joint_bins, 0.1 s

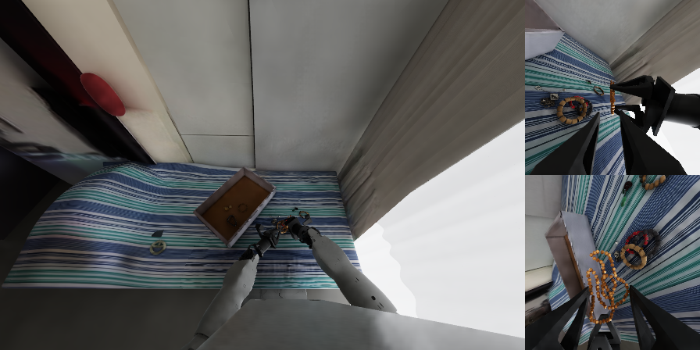R joints 7 -23 30 90 -103 -6 -32, 457 -90 159, 53 35 -77, -62 -47 -63, 58. L joints -14 8 -22 -75 43 0 30, 419 -30 170, 69 -70 -18, -37 -55 75, 30. Torso joints -205. Base. Camera 159 58 1041, 59 0 -81, 0 -100 0

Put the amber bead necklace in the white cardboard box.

128 128 128 128 128 128 128 147 130 127 128 129 128 128 128 89 128 128 128 128
